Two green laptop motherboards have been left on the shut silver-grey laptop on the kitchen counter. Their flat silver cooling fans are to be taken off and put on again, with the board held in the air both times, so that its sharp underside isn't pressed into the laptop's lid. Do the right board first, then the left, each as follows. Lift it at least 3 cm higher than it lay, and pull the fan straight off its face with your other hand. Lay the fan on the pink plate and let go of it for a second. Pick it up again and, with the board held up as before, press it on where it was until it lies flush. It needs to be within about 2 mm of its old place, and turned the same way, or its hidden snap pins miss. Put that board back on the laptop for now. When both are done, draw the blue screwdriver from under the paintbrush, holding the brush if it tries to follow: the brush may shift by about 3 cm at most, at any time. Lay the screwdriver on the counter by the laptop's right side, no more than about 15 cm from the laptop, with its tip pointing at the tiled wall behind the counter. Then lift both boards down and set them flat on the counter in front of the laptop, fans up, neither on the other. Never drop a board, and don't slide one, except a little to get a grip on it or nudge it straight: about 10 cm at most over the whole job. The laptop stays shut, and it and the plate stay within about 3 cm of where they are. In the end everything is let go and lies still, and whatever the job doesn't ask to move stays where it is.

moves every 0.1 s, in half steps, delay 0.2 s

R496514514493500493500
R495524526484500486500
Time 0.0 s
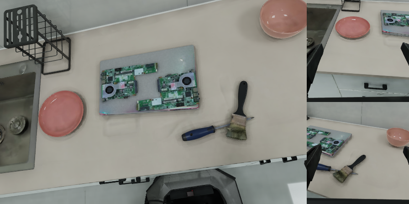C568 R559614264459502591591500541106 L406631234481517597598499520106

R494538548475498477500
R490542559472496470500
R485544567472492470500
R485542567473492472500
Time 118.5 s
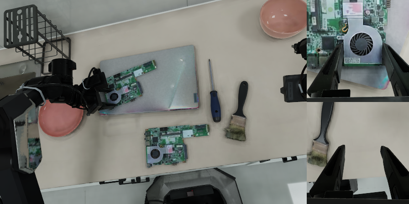C568 R560644303499593538600500501044 L433674317554582519534499406050

L487446472504504501490
L478456453504508499490
L472476440502508498490
L469492431498508498490
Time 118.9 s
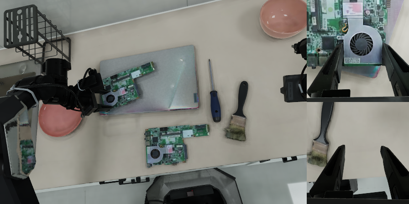C568 R560644303499593538600500501044 L431666312554582517531500405050

L469494431498508498490
L471494432500508498490
L470494434502506498490
L471494432500506498490
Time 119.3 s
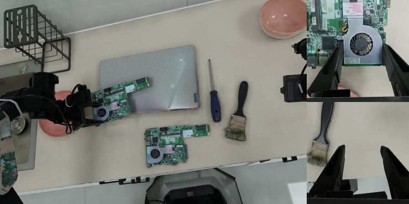C568 R560644303499593538600500501044 L425666300555582513525499403050

L471494432500508498490
L471494432500508498490
L473494432500506498490
L473496432500506498490
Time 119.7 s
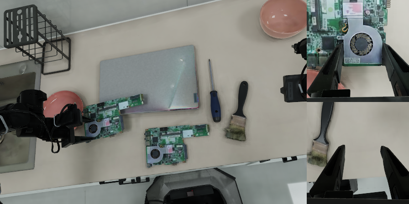C568 R560644303499593538600500501044 L419666287556582510518500402050

L473498432500508498490
L475516440
L482530453498502498490
L488528468
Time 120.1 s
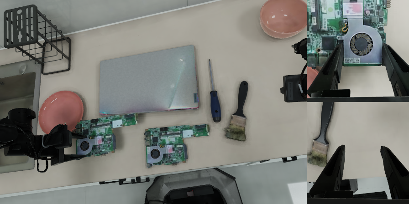C568 R560644303499593538600500501044 L414666274557582507512500401050

L496528483
L499530494
L500528498
L501524496
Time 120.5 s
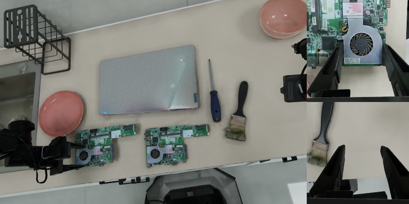C568 R560644303499593538600500501044 L412672269557582506511500401050

L500518498
L500512498
L500510500
L502512500
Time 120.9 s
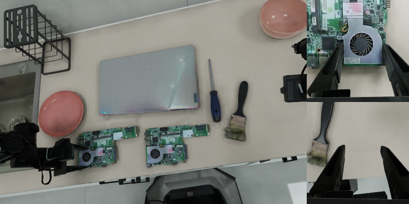C568 R560644303499593538600500501044 L412676269557582506511499401050

L502514500
L502512498
L502506500
hold
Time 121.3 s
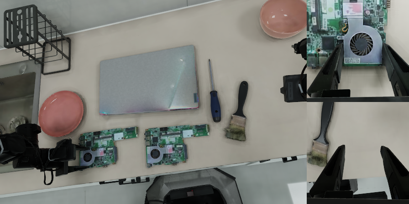C568 R560644303499593538600500501044 L411679269557582506511500401050

hold
hold
L500502500500502500516
L500502500500502500516
L500502500500500500514
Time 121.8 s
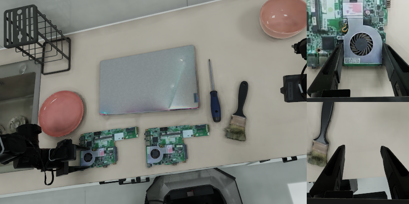C568 R560644303499593538600500501044 L411679269557582506511500401051

hold
hold
hold
hold
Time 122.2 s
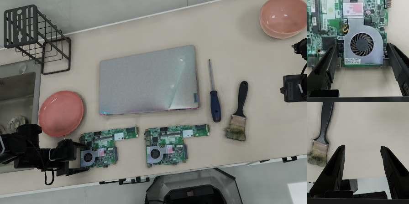C568 R560644303499593538600500501044 L412679269558581506511500401065

L500482498
L500466498
L494446499
L486436502
L476434499
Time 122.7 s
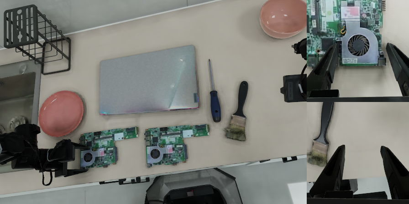C568 R560644303499593538600500501044 L412676268558581505511498401065

L470434496
L467438494
L466438496
L470450496
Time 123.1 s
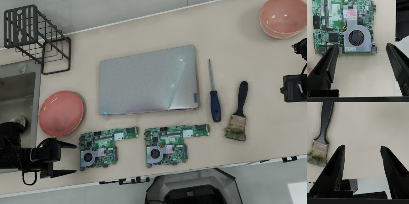C568 R560644303499593538600500501044 L407662266558581505510499401065

L474462497
L486480498
L494492501
hold
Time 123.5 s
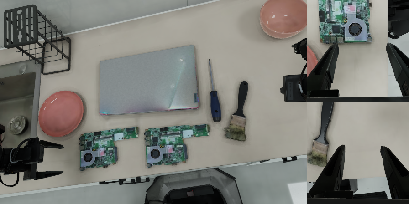C568 R560644303499593538600500501044 L403655265558581506511499401065

hold
hold
hold
hold
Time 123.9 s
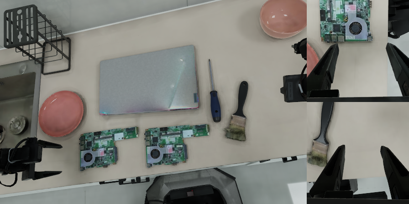C568 R560644303499593538600500501044 L403655266558581506511499401065

hold
hold
hold
hold
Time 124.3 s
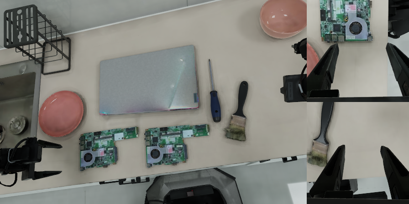C568 R560644303499593538600500501044 L403655266558581506511499401065

hold
hold
hold
hold
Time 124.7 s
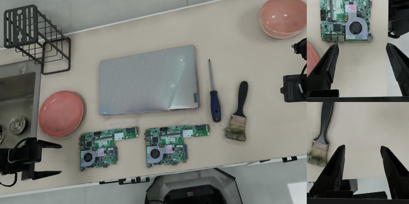C568 R560644303499593538600500501044 L403655266558581506511500401065

done
